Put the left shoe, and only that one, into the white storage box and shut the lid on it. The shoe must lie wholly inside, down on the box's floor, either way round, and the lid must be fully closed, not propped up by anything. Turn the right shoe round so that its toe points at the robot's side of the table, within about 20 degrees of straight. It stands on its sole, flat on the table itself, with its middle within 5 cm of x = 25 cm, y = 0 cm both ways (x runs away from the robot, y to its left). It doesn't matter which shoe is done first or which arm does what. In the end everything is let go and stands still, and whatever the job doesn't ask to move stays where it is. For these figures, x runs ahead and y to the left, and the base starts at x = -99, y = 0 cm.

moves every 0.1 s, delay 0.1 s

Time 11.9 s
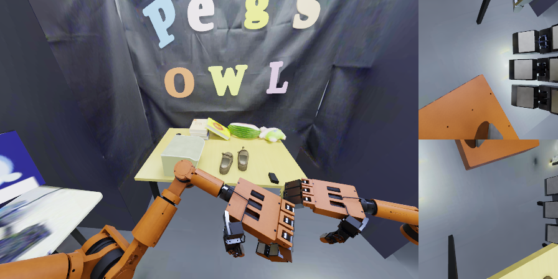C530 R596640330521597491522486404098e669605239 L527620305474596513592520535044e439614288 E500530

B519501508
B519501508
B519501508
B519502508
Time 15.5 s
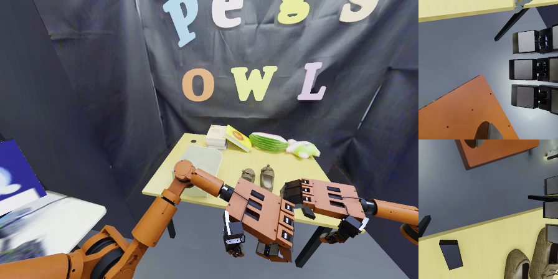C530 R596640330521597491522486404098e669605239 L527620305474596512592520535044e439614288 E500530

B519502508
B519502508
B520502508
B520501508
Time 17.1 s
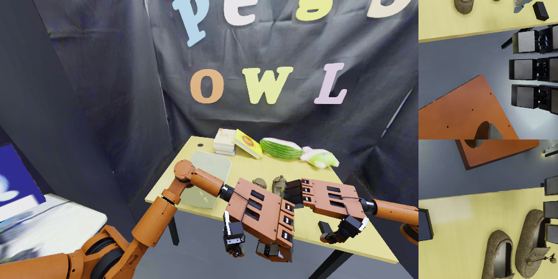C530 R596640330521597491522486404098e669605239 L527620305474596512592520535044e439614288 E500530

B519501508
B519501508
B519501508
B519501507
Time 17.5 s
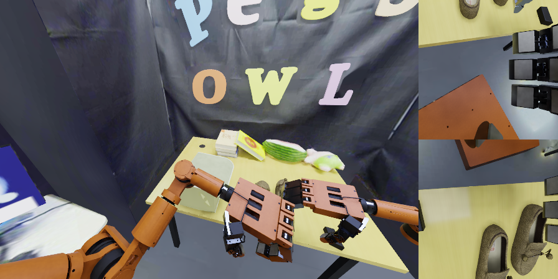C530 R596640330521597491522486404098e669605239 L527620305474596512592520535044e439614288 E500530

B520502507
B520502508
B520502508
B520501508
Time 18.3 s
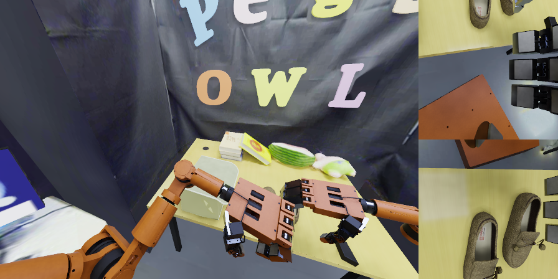C530 R596640330521597491522486404098e669605239 L527620305474596512592520535044e439614288 E500530

B520502508
B520502508
B520501508
B520501508
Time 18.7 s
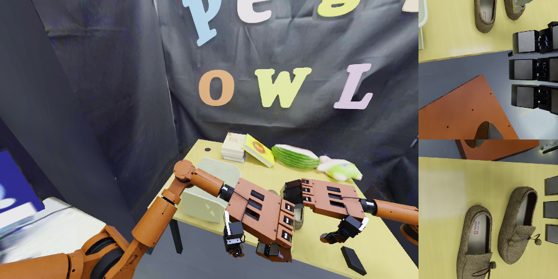C530 R596640330521597491522486404098e669605239 L527620305474596512592520535044e439614288 E500530

B519501508
B519501507
B520501507
B520501508
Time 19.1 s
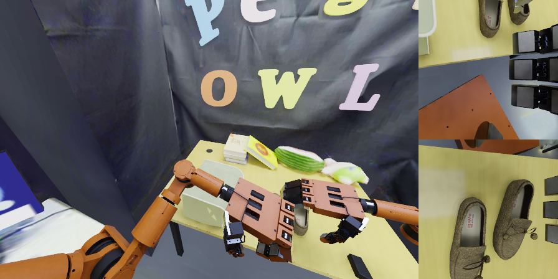C530 R596640330521597491522486404098e669605239 L527620305474596512592520535044e439614288 E500530

B520501508
B520502508
B520502508
B519502508
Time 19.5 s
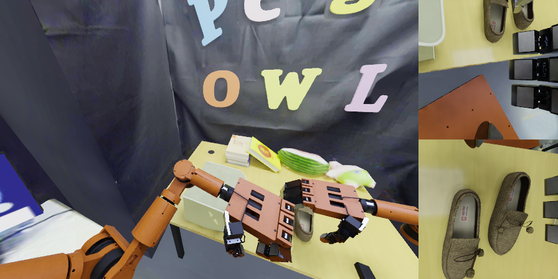C530 R596640330521597491522486404098e669605239 L527620305474596512592520535044e439614288 E500530

B519501508
B519501508
B520501508
B520501507
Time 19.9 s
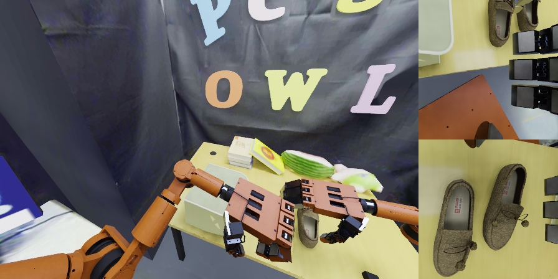C530 R596640330521597491522486404098e669605239 L527620305474596512592520535044e439614288 E500530

B520501507
B520501508
B520502508
B520502508
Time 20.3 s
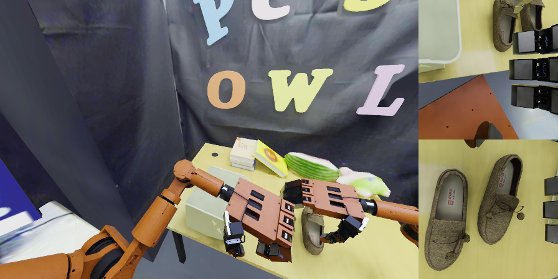C530 R596640330521597491522486404098e669605239 L527620305474596512592520535044e439614288 E500530

B520502508
B519501508
B519501508
B519501508
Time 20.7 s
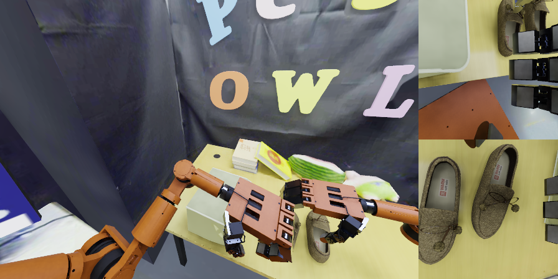C530 R596640330521597491522486404098e669605239 L527620305474596512592520535044e439614288 E500530

B520501508
B515501506
B510501504
B505501502
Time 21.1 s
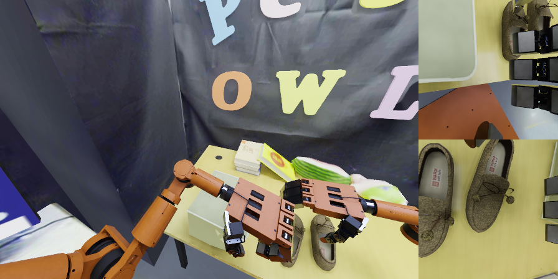C530 R596640330521597491522486404098e669605238 L527620305474596512592520535044e439614288 E500530

hold
hold
hold
E342599
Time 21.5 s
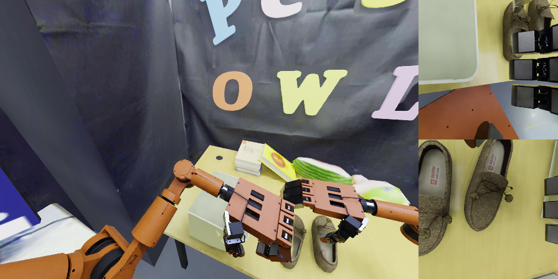C530 R596640330521597491522486404098e669605239 L527620305474596512592520535044e439614288 E492535

E342599
E388553
E459511
E493501
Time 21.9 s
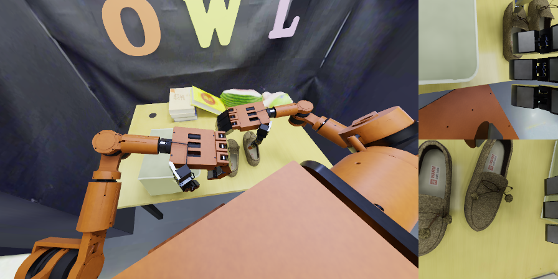C550 R535636366523597503570486430098e645601326 L489617309471596497560520577044e424610248 E469550

hold
hold
L500510502500500503500
L500520504499500506500
L500535506499500510500
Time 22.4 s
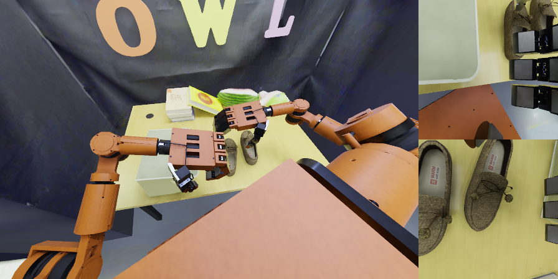C550 R535636366523597503570486430098e645601327 L489621309467594496559524577044e422610249 E469550

L500547508499500513500e484496504
L498548509499500513500e482494506
Re497506497 L496546508499500512500
Re496506497 L487531505500500509500
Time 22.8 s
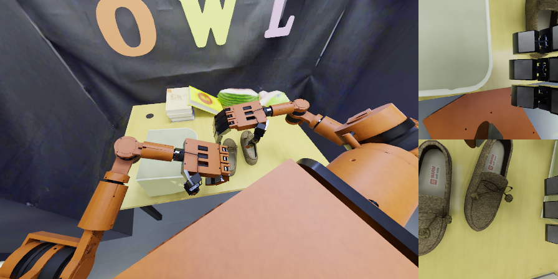C550 R535636366523597503570486430098e645602327 L488642313450587495553535577044e418609250 E469550

L478517502500500506500
L475502500e476498502
L475493498e472497502
L485478499
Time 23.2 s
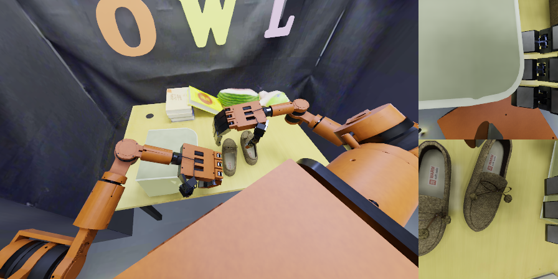C550 R534636366523597503570486430098e644603326 L479644313446584495552538577044e413607251 E469550

L493468500500500499500
L498456501501501496500
L498448501501500494500
L494445500501500494500e485480512
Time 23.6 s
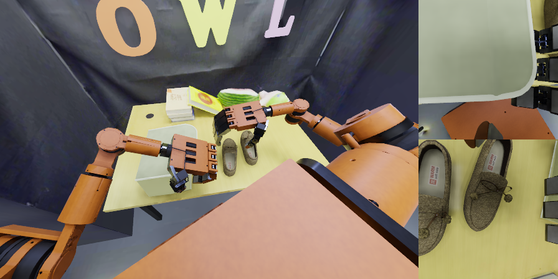C550 R534636366523597503570486430098e644603326 L477627313450586495553535577044e407603254 E469550

L489445500501500494500e481478512
Re497504498 L482445500501500493500
Re497505498 L477447499501500493500
L471451498501500494500
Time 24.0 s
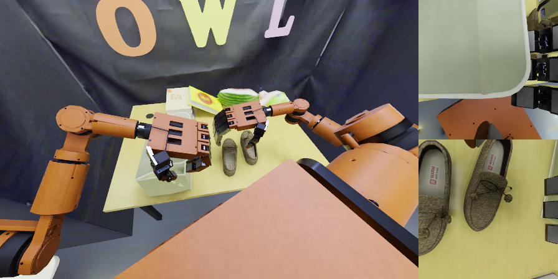C550 R534636366523597503570486430098e644604326 L470603312459591496556529577044e401595258 E469550

L467454498501501494500
L461459498501501493500
L457462497501500493500e473485500
R500505502 L454470497500499494500e473488498
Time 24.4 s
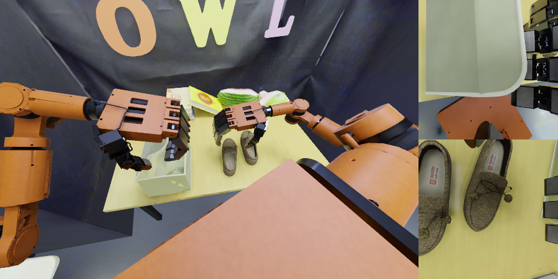C550 R534636366523597503570486430098e643605326 L454586311468595497560522577044e393589260 E469550

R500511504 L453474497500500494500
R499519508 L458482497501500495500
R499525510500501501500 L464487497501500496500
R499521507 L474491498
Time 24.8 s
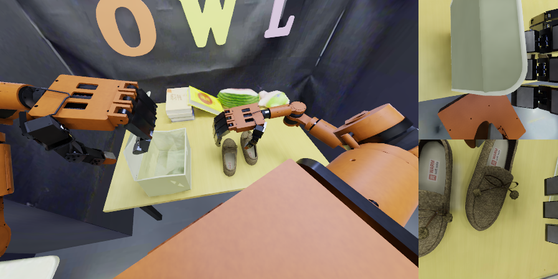C550 R534644370522597504569487429098e641607325 L436578310475597497561518577044e384585259 E469550

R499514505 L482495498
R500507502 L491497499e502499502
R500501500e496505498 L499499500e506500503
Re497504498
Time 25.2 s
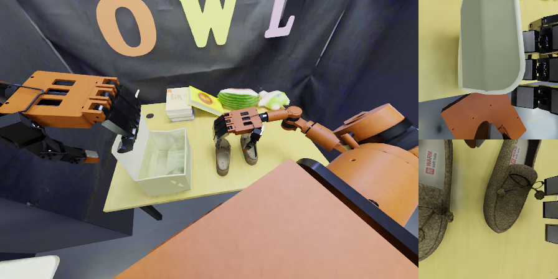C550 R534648371522598503569487429098e639610325 L431576309476597498561517578044e382583259 E469550

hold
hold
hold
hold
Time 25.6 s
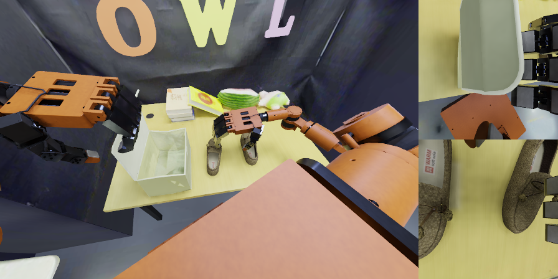C550 R534648371522598503569487429098e638611325 L431576309476597497561517578044e382583259 E469550

hold
R486500500
R473501501
R457503502
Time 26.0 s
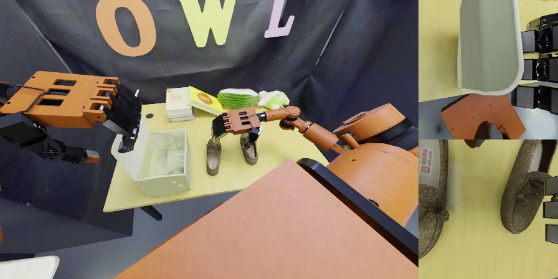C550 R529648371522598503569486429098e634614327 L431576309476597497561517578044e382583259 E468550

R445506502
R461521503
R479534501500501500500e473521492
R491538499e479519487
